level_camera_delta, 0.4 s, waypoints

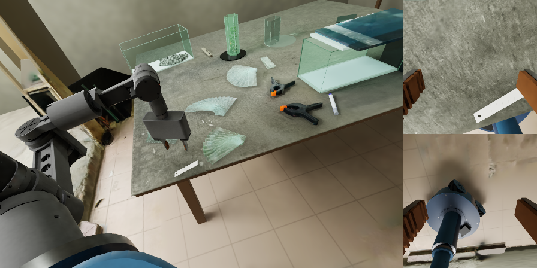R 458 276 -271, 0 100 0, 12 0 -99, 68. L -194 493 480, 0 100 2, 98 0 -22, 68. Base. Head 42 48. Camera 545, -14 68 72, 98 20 0

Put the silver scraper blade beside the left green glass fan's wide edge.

R500500500500500500500 L514503468499550500500 B500500500 E499500
